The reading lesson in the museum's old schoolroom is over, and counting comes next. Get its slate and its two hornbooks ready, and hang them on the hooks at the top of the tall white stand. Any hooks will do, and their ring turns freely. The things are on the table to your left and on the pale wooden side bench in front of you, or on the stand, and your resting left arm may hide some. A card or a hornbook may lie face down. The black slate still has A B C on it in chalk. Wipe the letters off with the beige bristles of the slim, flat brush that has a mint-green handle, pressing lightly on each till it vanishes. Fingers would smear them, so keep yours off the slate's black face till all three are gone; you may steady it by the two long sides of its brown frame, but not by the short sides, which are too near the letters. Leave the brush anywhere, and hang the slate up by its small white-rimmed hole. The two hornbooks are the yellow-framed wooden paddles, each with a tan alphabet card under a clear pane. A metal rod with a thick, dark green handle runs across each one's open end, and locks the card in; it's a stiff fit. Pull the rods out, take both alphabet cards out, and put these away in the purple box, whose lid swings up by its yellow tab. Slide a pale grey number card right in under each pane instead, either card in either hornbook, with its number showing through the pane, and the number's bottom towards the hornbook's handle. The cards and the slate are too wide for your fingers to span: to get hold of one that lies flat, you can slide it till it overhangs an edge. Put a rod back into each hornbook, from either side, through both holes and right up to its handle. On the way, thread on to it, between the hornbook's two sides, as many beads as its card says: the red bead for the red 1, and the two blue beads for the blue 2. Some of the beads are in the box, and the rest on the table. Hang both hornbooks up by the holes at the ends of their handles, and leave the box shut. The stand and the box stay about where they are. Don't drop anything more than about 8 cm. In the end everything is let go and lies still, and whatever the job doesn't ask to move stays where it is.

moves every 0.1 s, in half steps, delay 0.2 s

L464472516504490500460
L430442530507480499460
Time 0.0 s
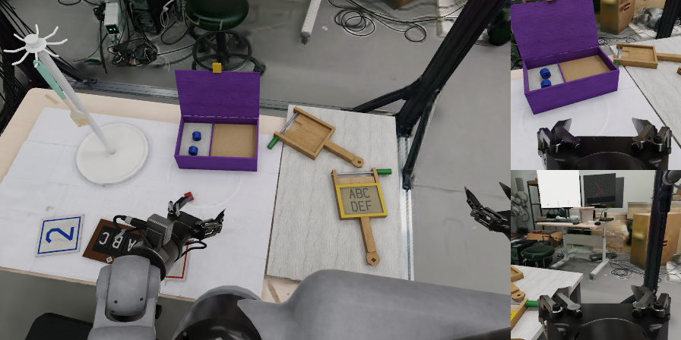C562 R636677337485527595599499516088e623653177 L469688328531560574592503460089e451637183

L412428538510476502460e484498507
L412424538512476503473e472490510
L414430532508478501485
L413430534508478501494
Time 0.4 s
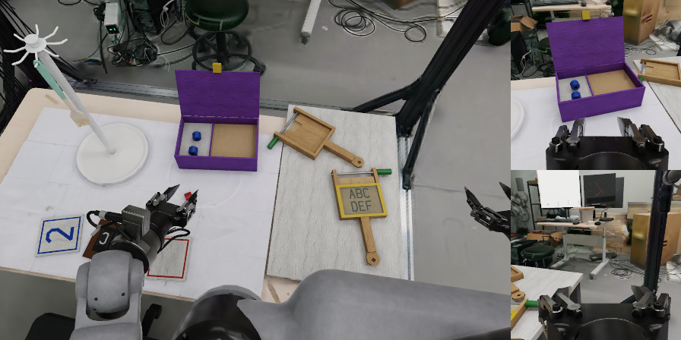C562 R636677337485527595599499516088e623653177 L455677334520555581596503474042e450638184

L411426540510478502500e469504524
L411426540511476500500e460494525
L411432533508478501500
L413430534510478502500
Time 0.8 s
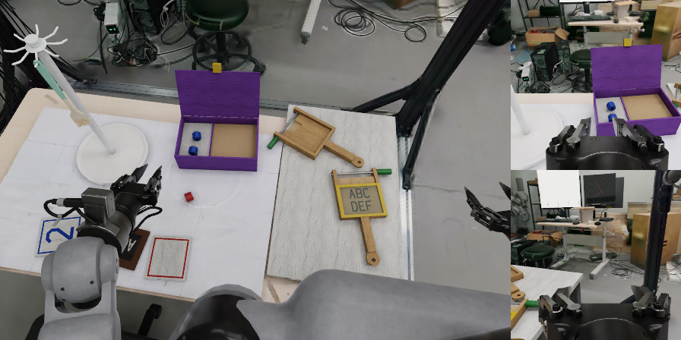C562 R636677337485527595599499516088e623653177 L438662341507550586599504490032e445639188

L410426537510476502500e445466525
L412430536508476501500e441460528
L413434534507478503500
L413432534508478501500
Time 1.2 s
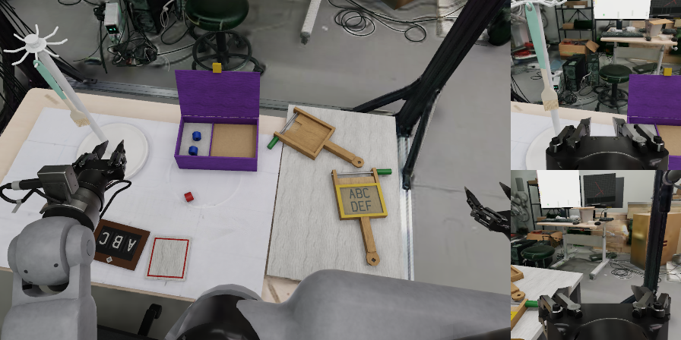C562 R636677337485527595599499516088e623653177 L420648348491544589600503508032e435636194

L413428534511478500500e452474539
L413428534511478500500e453472542
L447460520504486501500
L483486506
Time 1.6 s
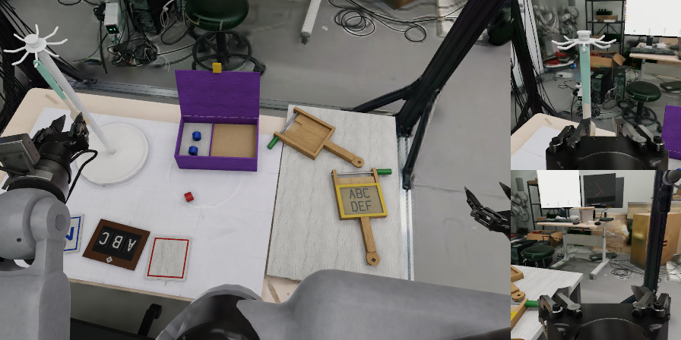C562 R636677337485527595599499516088e623653177 L402634355477538589597502524032e426632201

hold
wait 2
L494506519
L492514536
L491518538e468454520
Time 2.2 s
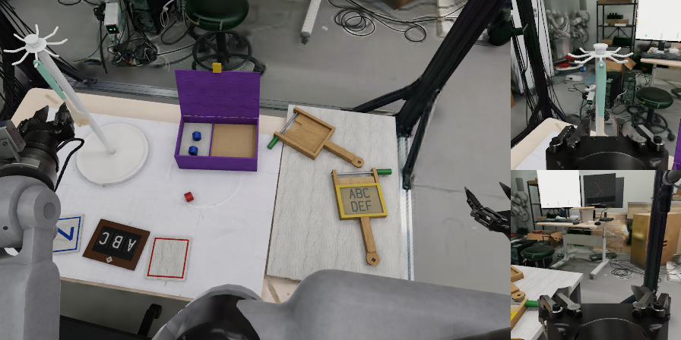C562 R636677337485527595599499516088e623653177 L398630357473537589596503528032e422629205

L493516529e470442510
L492520520
L493512512
L496510509e486458503
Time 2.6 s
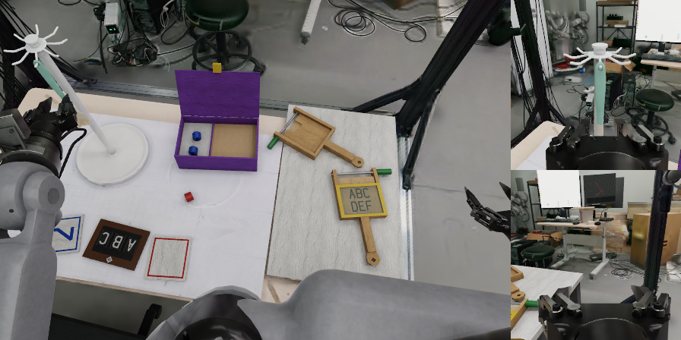C562 R636677337485527595599499516088e623653177 L397632364473537589596503528032e417622209

L497508512e482448501
L496512509
L494510509
L494508510
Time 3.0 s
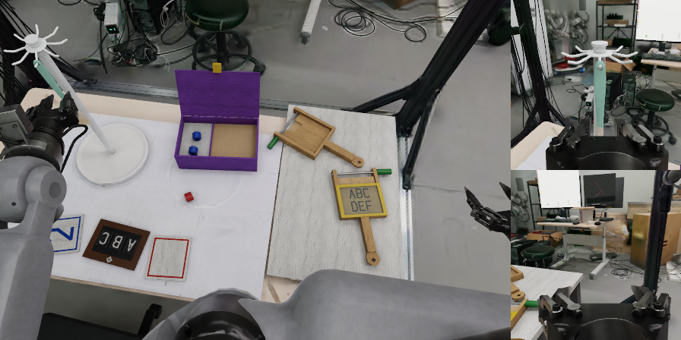C562 R636677337485527595599499516088e623653177 L396634366473537589596503528032e414616210

L496508511e488466508
L497506507e490462504
L497506501498500499469
L496504499500500500469
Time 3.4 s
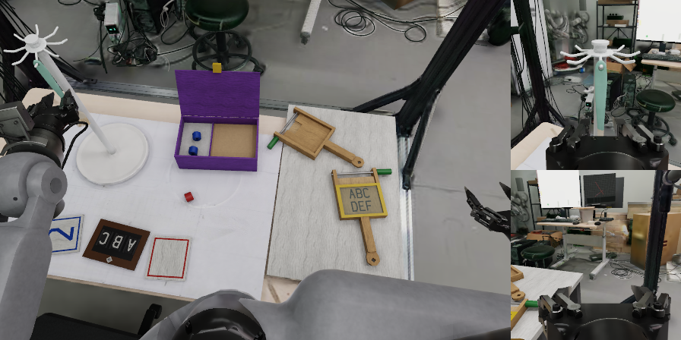C562 R636677337485527595599499516088e623653177 L395635369473537589596502528032e413613212

L498502499500500500482
L498502499500500500490
L498502499500500500490
L498502499500500500490
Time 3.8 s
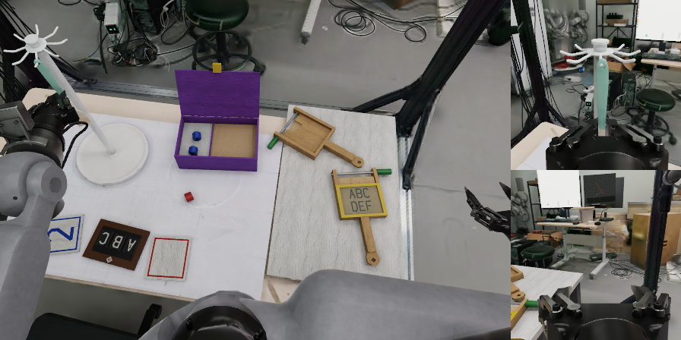C562 R636677337485527595599499516088e623654177 L395635369473537589596502528011e412611212

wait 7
R477504519496502509460 L501500498
R455508538491502518460 L501498496
R439500549492500520468 L502496494
R463496533497500514487 L504496495e500480496
R461498532497502514500 L504496495e498476495
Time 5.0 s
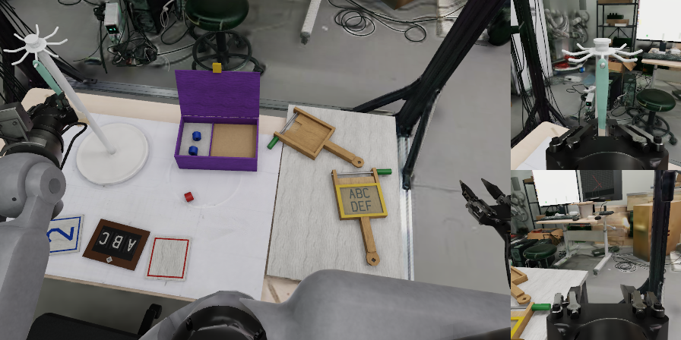C562 R631679342484531594599508514053e622657181 L395635368473537589596502528011e412610211

R453506542491504518500 L507496494
R439500551491500522500 L509496493
R461496532497500514500 L507496494
R464500531497502514500e511514532 L507496494
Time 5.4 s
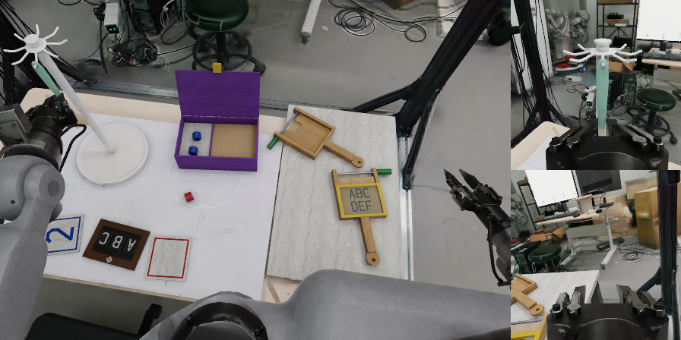C562 R622681350482534592597521511045e621663188 L395634367473537589596503528011e413608210

R453508542491502518500e512520546 L506496491e500484494
R442506548490500520500 L506496491e501480492
R463502533495502513500 L504496495
R462502530495502513500e516510536 L507494494
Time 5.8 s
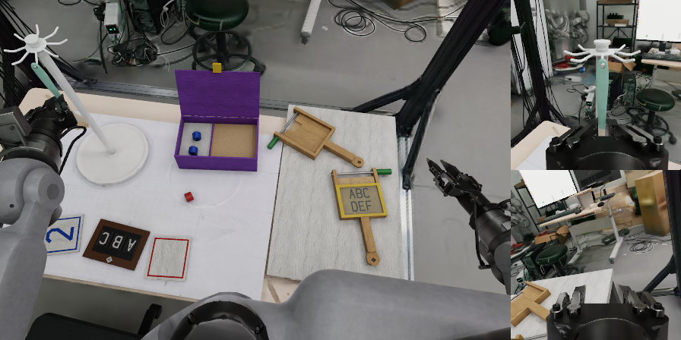C562 R614682358479537591594533509045e621668197 L395634365473537589596502528011e413607208

R454508540491502516500e521512549 L508492490
R443508546491500516500 L509494488
R462504530494500510500 L507494492
R462504530493500508500e515506543 L509496482e509482482
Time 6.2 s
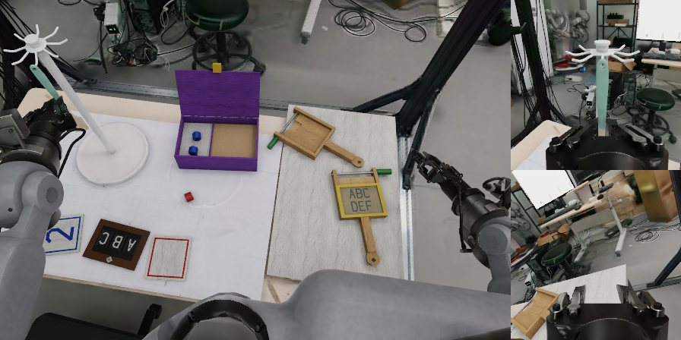C562 R605683365476539589590543505045e622672207 L396633364473537589596503528011e414605206

R452508539491502507500e518508557 L515496469499502502490e516480470
R439508545489500506500 L516498461
R458506529493498506500 L513498477497502501490
R461504527493498497500e515502549 L516508483493510506490
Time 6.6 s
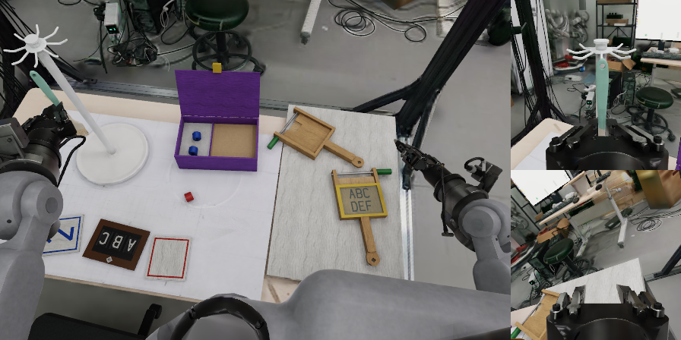C562 R596685372475543586587549501045e622675217 L397633359473537589596503528011e416603202

R452514533487500488500e517500569 L521514480492518510490
R436504541489496489500 L517520473489518511490
R458504524493496495500 L507512483493510508490e507466488
R464506520491496484500e526490560 L509518484491514512490e506460491
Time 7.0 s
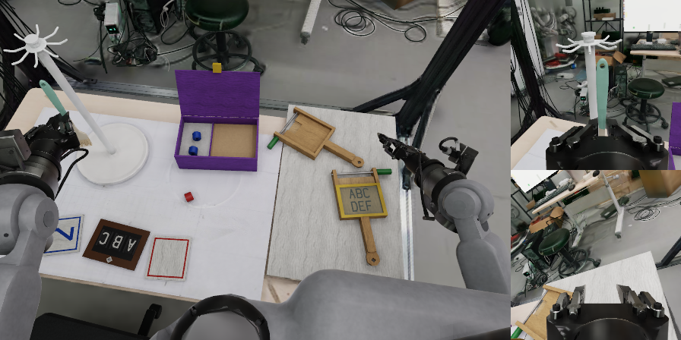C562 R587687379476551583589546497045e622677230 L401635354480540589598509518011e419600198

R456516523486496471500e549476593 L522530477485526516490
R449504525490492466500 L520534471484528517490
R461506517491492464500 L516532472484526517490
R468508509491492464500e541458592 L518534471484526517490
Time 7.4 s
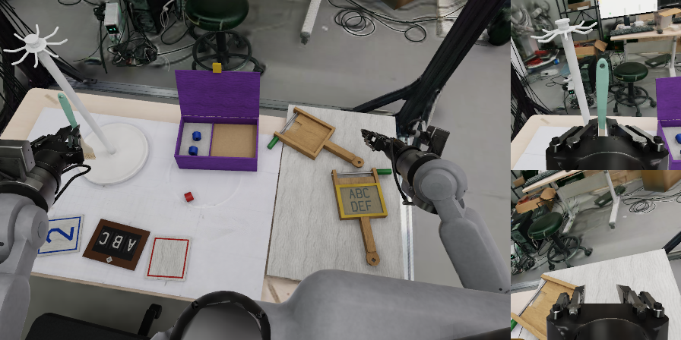C562 R578689384483560578595532497045e625675245 L405640350489546588598519502011e421593195

R475506507493490463500e539450591 L520532471484528519490e504502495
R481506505493490463500 L518534471482528519490e501514496
R479506504493490463500 L518528477485526516490
R479506504493490465500e517438591 L516530476485528516490
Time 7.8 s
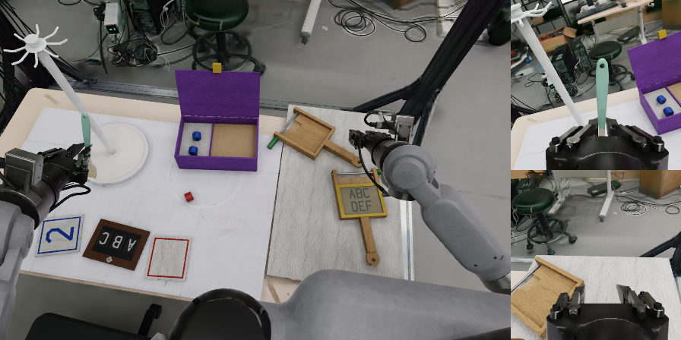C562 R571691385495568573600506501045e631666264 L410648344500557582592531478011e422589194

R479506504493488465500e513432591 L519534475484530517490e495506507
R487504506493486465500 L513536473484528517490e493520506
R482508501492484467500 L515532478485528516490
R481506503491480468500e504406586 L513534477485528516490
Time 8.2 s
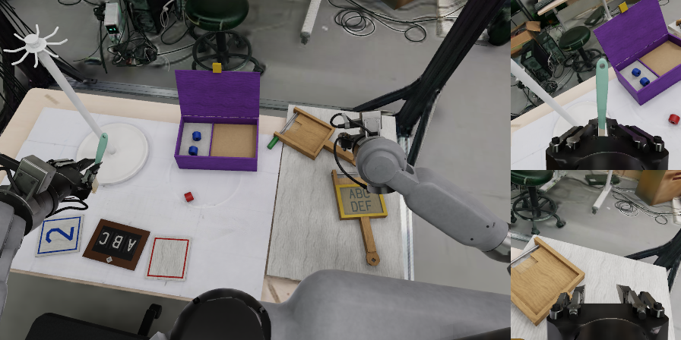C562 R566692386508572569598480509045e633654282 L413655338509567573580538455011e421588196

R483508504489478470500e504390586 L512536475484528517490e488510514
R491502507490474477500 L510538474483528517490e488524514
R488506502487470484500 L513534479486528514490
R498510499483470493500e523368544 L509534478486530514490
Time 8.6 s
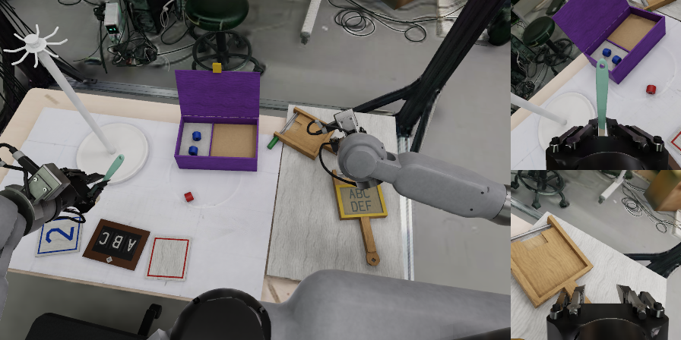C562 R561695385513576564589462527045e634636298 L416664332515577562563540434011e419589198

R503504503483470500500e525370529 L507540473481530514490e483512526
R514502503485472505500 L504540474481528516490e481522525
R511504500485472511500 L507536481486528514490
R512508496483474515500e533430487 L506538479484530513490
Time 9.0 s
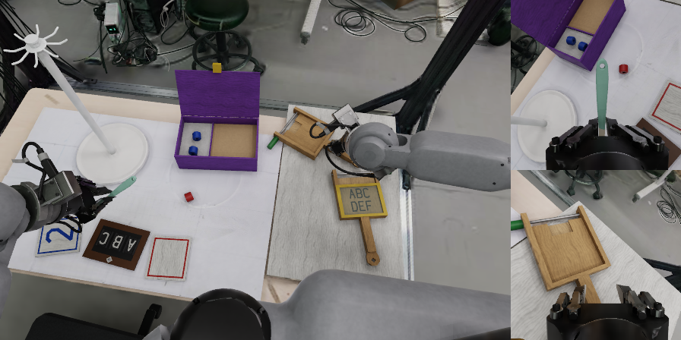C562 R557698384500583555579466551045e638612305 L417672326518586547542537417011e416590203

R511504500483476515500e524436488 L502542473481530514490e484512530
R513506501483476515500 L502542473483530515490e484520528
R513506501484476517500 L504540478484530513490
R514508501483476517500e500454500 L506540474481530514490
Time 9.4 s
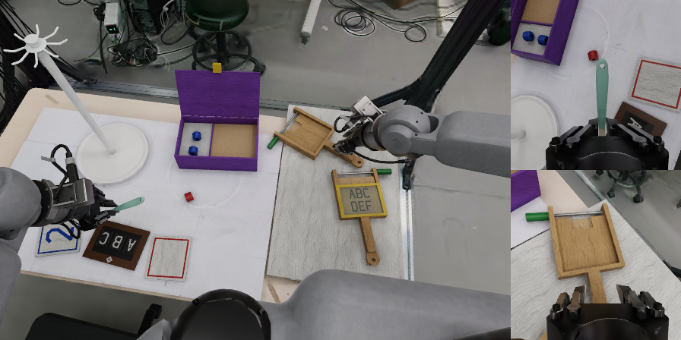C562 R556700382479589541569484571045e644599303 L418680321516593532519529406011e412591209

R514508503483476515500e487450510 L504542474481530514490e484508535
R515502510493486506500 L504540474484526513490e486514529
R513502510 L507530483489522511490
Re486474509 L508524486490520509490
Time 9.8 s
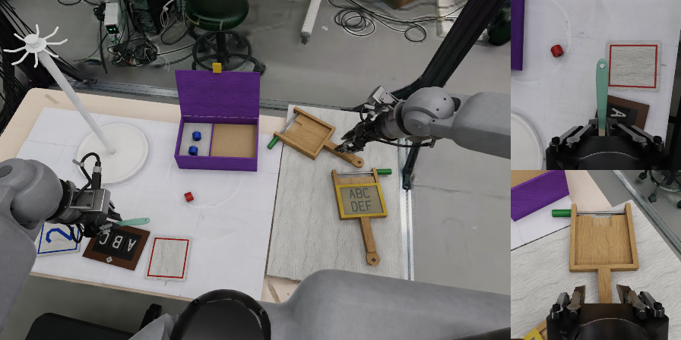C562 R557701381462589525556501583045e644592303 L418689315511598516495516401011e409592216

Re480466512 L508514490494512504490
R506498502 L507512492495508502490
R504500501 L504514491494510504490e496510511
L506514491494510504490e495512513
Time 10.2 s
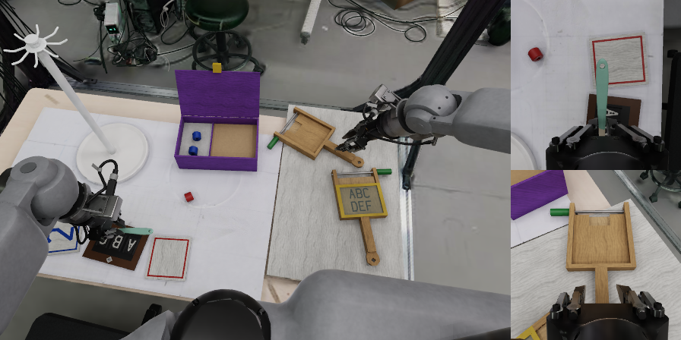C562 R558701381462589525556501583045e642588304 L419693312507599509484510402011e408592220

Re484474509 L507510499497508503490
Re479468509 L505508498497508503490
R506498502 L504510495495508502490
R504500501 L505510493495508502490
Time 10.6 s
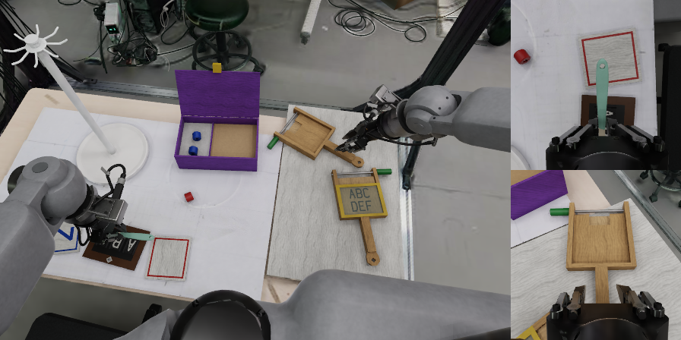C562 R557702381461589525556501583045e641585305 L419696311504600505478506403011e407593222

L503508497497506503490
Re490486504 L503504499
Re490486504 L504500500
hold
